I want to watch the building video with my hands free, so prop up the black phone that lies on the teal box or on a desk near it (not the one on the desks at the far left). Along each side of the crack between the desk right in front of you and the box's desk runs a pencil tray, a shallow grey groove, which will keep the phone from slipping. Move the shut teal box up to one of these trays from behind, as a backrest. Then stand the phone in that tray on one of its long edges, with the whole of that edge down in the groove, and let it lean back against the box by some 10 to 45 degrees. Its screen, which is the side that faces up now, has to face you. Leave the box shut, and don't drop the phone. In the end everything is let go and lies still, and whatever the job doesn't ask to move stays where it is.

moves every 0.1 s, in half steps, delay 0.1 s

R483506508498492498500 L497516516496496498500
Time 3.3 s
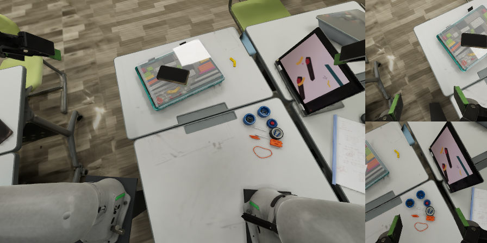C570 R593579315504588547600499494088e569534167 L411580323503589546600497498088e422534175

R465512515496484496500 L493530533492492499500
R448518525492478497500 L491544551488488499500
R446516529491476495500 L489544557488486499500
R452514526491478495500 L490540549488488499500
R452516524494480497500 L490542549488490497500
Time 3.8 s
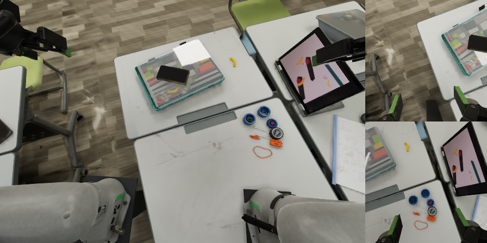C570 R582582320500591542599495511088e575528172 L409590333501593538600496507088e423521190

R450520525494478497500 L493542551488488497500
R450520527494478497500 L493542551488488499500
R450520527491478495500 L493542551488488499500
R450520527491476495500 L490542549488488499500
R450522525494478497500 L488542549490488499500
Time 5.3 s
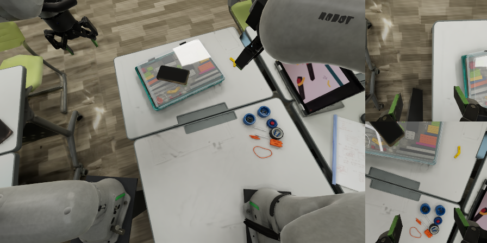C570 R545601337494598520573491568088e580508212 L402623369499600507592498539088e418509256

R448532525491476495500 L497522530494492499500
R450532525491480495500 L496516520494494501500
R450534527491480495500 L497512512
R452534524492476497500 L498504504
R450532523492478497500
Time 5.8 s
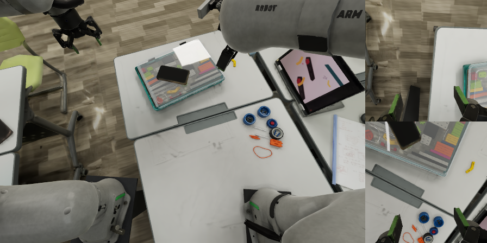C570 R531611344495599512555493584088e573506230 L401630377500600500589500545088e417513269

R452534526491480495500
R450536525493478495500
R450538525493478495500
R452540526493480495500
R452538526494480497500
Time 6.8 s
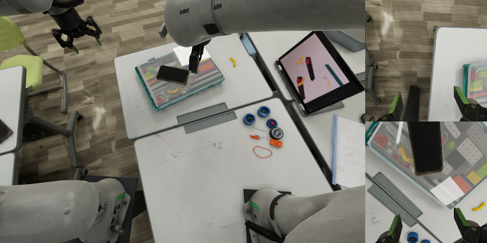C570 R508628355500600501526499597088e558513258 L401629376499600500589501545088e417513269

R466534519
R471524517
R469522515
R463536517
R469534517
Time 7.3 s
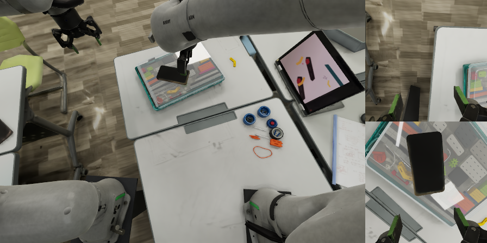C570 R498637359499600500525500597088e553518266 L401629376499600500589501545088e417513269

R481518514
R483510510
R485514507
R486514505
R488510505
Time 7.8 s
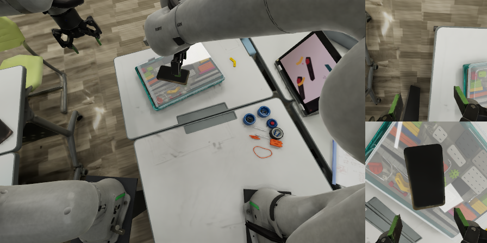C570 R493642362500600500525500597088e549523271 L401629376499600500589501545088e417513269

R491510507
R491510507
R489512507
R492506503
R496502502
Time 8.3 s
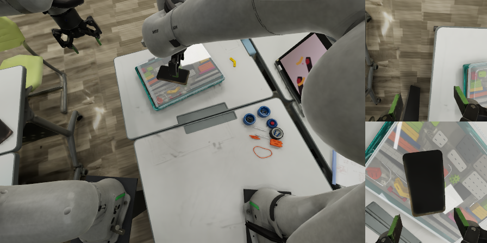C570 R490645363500600500525500597088e548525273 L401629376499600500589501545088e417513269

hold
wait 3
R504524502
R506544501500502498500
R504552504
R500530502
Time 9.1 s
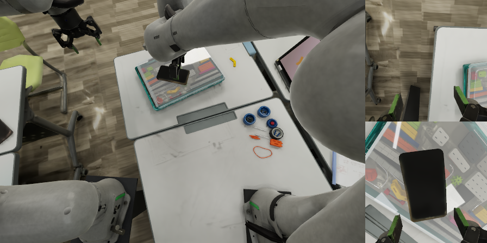C570 R491651363500600500526500597088e547526275 L401629376499600500589501545088e417513269

R500516500
R500516500
R500522500
R500520502
R500514502
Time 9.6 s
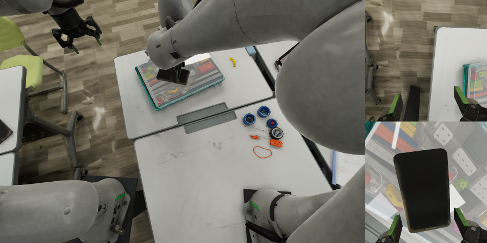C570 R491656363500600500526500597088e545529277 L401629376499600500589501545088e417513269

R500512502
R500514500
R500512500
R500508502500502500460
R500504502500502500460
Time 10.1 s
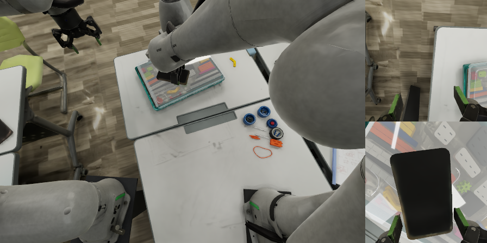C570 R491659363500600500526500597087e545530278 L401629376499600500589501545088e417513269

R500502502500500500460
R500502500500500500460
R500502500500500500460
R500502500500500500460
R500478500 L521500512
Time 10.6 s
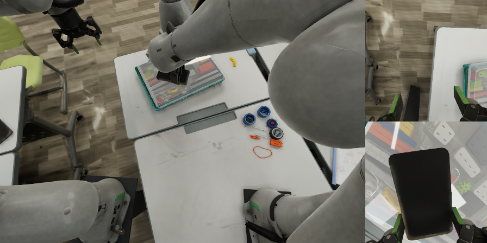C570 R491660363500600500527500596079e545530278 L401629376499600500589501545088e417513269

R500452500500498502490 L542500522
R506436495506490503490 L561504535
R511440489510484503490 L562508537
R515458487512484503490 L555506535
R513472489512482505490 L557506533
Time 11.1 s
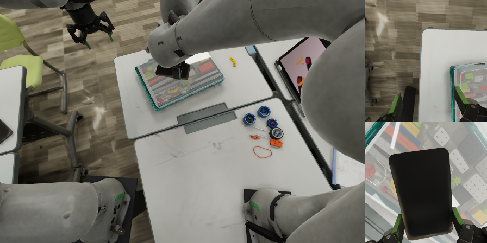C570 R493648363499600505519495598079e548524272 L414630382499600500589500545088e419515273

R513480491512480505490 L557508533
R515488489514482505490 L557512535
R513486491514480505490 L557514535
R513484489514480505490 L557514535
R515486491512482505490 L557516533
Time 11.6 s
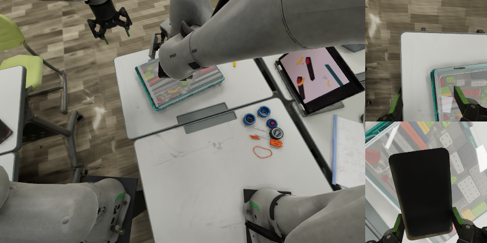C570 R496644361493598516501484599079e553518266 L429632390499600500589501545088e423519280

R513488489514480505490 L557518535
R513488489514480505490 L557520535
R513486489514482505490 L555520533
R513486489512480505490 L555522533
R513488491514480505490 L555522535
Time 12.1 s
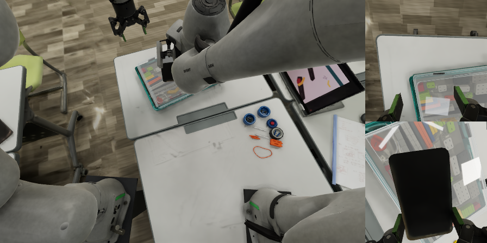C570 R499642359487596526486473595079e557515261 L443636398499600500589501545088e427525288

R513490491514482505490 L555524533
R513490489514480505490 L555526533
R513490489512480505490 L555528533
R515490491512482505490 L553528533
R511492489514480505490 L555532531
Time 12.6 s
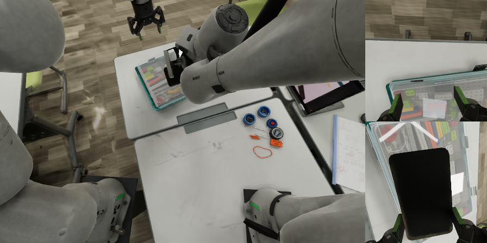C570 R502640357477591534469460586079e561513257 L459643406499600500589501545088e433535297

R511490489514480505490 L553532531
R513492491512482505490 L551530532
R510492495508490503490 L528518522
R506496495508490503490 L522514516
R503498494508488501490 L509506509
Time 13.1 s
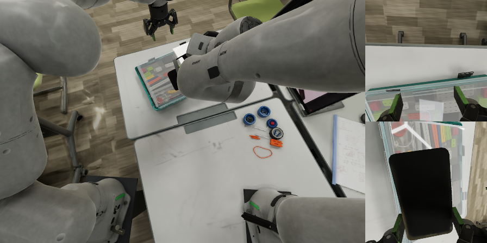C570 R505638355468586539458450576079e565512257 L471650412499600500589501545088e438545303

R511498493510486503490 L519514512
R510496495510484503490 L519514512
R513496491512482505490 L513510509
R517498488512482505490 L502504504
R517498488512484505490
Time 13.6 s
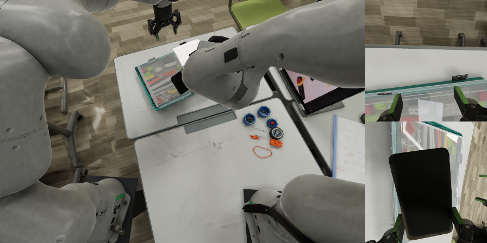C570 R508638353460582542449443564079e577514262 L474652414499600500589501545088e440549305

R511500489508488503490
R507498491506492501490
R509498491506492501490
R511500491506492501490
R513502491506492501490
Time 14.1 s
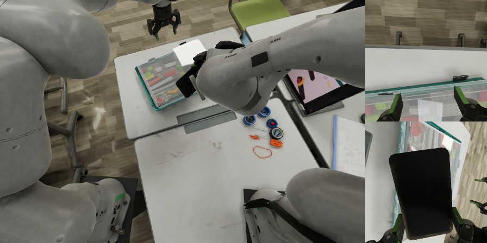C570 R511638351454578543445437555079e591517266 L474652414499600500589501545088e440549305

R506500495
R498498496
R496498498
hold
hold
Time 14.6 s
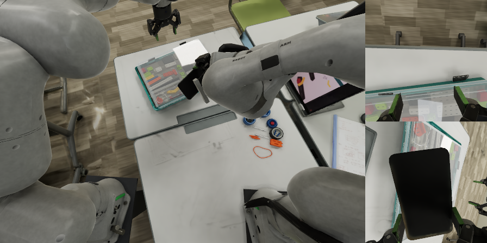C570 R512638350453577543443436552079e596519267 L474652414499600500589501545088e439549305

hold
L500522496
L497542494
L499566492502502498500
L499570492
L501558492
L503546494
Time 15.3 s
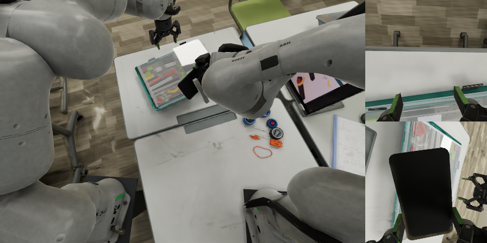C570 R512638350453577544443436552079e595519266 L474666413500600500590500544088e440553307

L504540496
L507524487
L511508483
L520494476500504502500
L525494470500508502500
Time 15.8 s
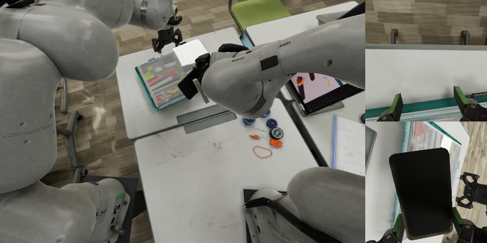C570 R512638350453577544443436552079e595519266 L475673410501600500590499544088e440555308

L531502465500510500500
L533500465500510500500
L529498465500510500500
L527498469500510500500
L518500476
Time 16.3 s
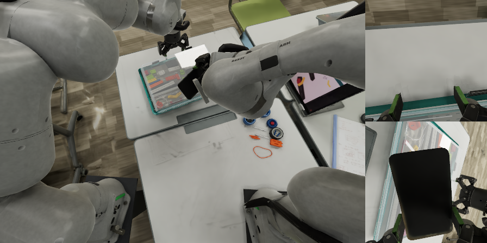C570 R512638350453577544443436552079e595519266 L483672403500600500594500535088e443551305

L512500481500504502500
L513500483500504502500
L516500478
L512500481498504500500
L507500487
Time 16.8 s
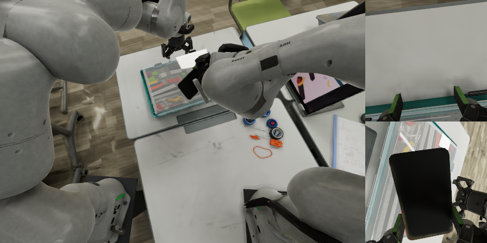C570 R512638350453577544443436552079e595519266 L487672399500600500595500531088e445549304

L507500485
L508500481
L510500479500502500500
L505500488
L501500492
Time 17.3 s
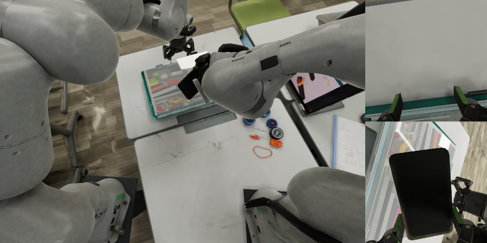C570 R512638350453577544443436552079e595519266 L489672397500600500595500530088e445548303

L500500496
L500500496
L500500496
L500500496
L500500496
L500500496
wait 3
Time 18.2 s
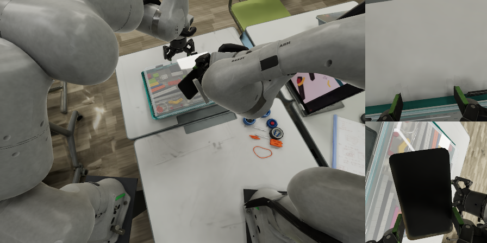C570 R512638350453577544443436552079e595519266 L489672396500600500596500530088e445546302

hold
L498476504
L497450508
L495416514500506496500
L493404517499510490500
L494424505496518482460
L497444490494524476460
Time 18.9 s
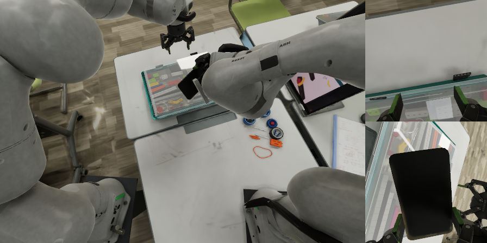C570 R512638350453577544443436552079e595519266 L489656398504600499597496524087e442540299

L502458476494526474460
L499452472496528474460
L499448464496526474470
L498450460496526474480
L500456456496526474490
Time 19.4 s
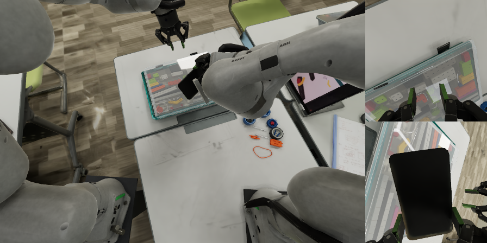C570 R512638350453577544443436552079e595519266 L489643390525596490597475501040e431532294

L502456452496526474500
L501458448496526474500
L499460446498526474500
L501464446498526474500
L503466446496526474500
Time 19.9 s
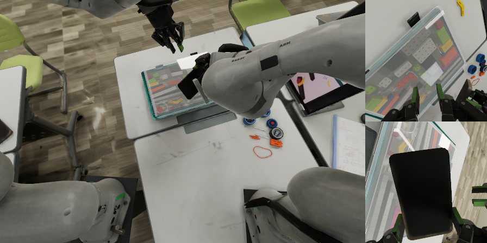C570 R512638350453577544443436552079e595519266 L490633377541589479588455481034e424525288

L503470447496526474500
L504472449496526474500
L504478449498526474500
L506480453498526474500
L506486457496526476500
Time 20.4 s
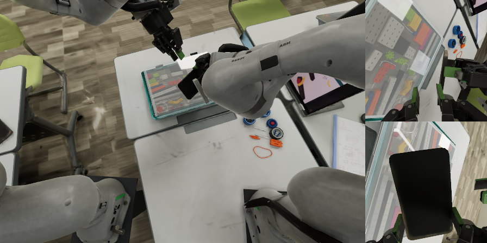C570 R512638350453577544443436552079e595519266 L492626360554575461565434463034e420522284

L505488461496526476500
L515504469498518482500
L522516474499508488500
L524518476501504494500
L516514482502504496500
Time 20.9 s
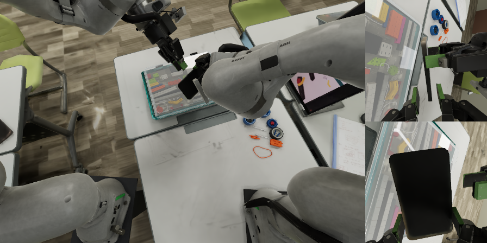C570 R512638350453577544443436552079e595519266 L496627348557565450548424456034e418523286

L507506493
L506506499
L508508501
L510510497
L510510499
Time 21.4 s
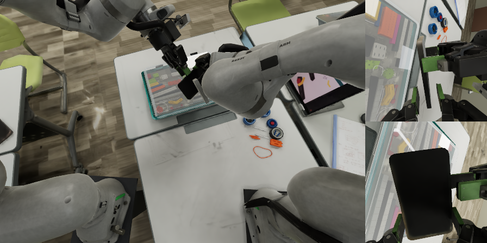C570 R512638350453577544443436552079e595519266 L499630345557564449546423455034e419523286

L508508501
L508508501
L508508501
L505504506
L501500508
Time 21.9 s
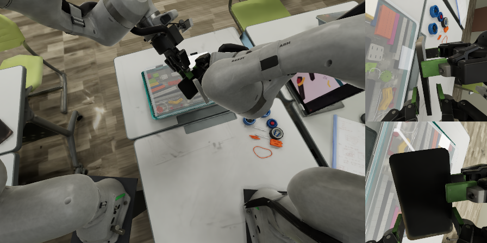C570 R512638350453577544443436552079e595519266 L501632343557564449546424455034e420523286

L499498508
L499498508
L499498508
L499498508
L501500506
hold
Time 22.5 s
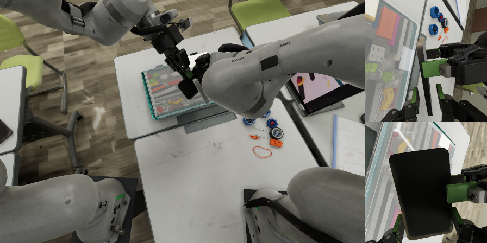C570 R512638350453577544443436552079e595519266 L501632343557565449546424455034e420523286

hold
hold
hold
hold
L496500498500500500466
L494502499500500498466
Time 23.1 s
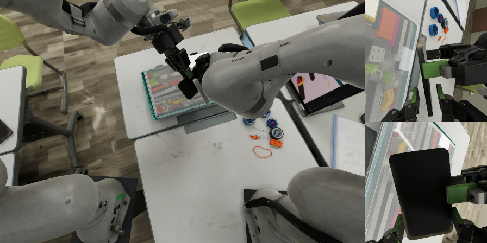C570 R512638350453577544443436552079e595519266 L501632344557564449546424455033e420524286

L496502498500502498468
L502500500500500500479
L504498502500500500488
L502500502500500500491
L502500502500500500491
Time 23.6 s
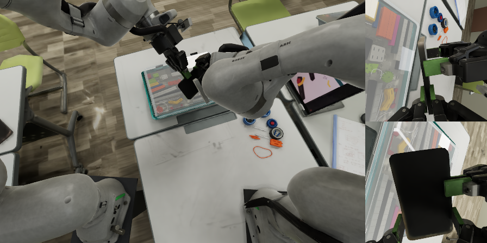C570 R512638350453577544443436552079e595519266 L500632344558564449545423455010e419524286

L502500502500500500491
R500500500500500502514
R500498498500500502509
R500498498500500502509
R502498498500500500505e495494490
R517482488498502500500e498478460
